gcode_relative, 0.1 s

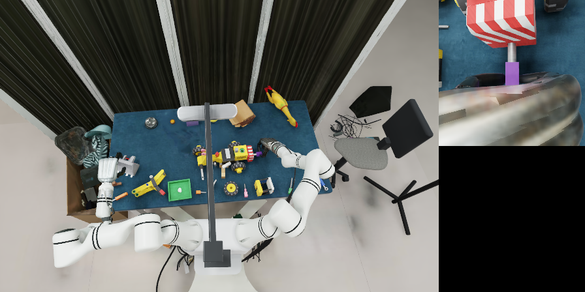R 454 -258 33, -26 51 -82, 96 9 -25, 17, tips -5 93 118, -20 110 146, -18 82 83, -33 77 73, -53 77 67. L 355 431 241, 58 -34 -74, 81 12 58, 42, tips -4 87 142, 13 125 161, 19 77 104, 39 77 99, 54 76 80. Camera -154 7 1356, 45 -3 -89, -6 -100 0

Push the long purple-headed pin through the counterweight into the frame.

T1 G91 G1 X-0.2 Y2.4 Z0.2 A0.0 B0.0 C0.0 S0.0
T2 G91 G1 X0.0 Y0.0 Z0.0 A0.0 B0.0 C0.0 S49.6
T2 M100 (index) -0.1 0.9 0.2
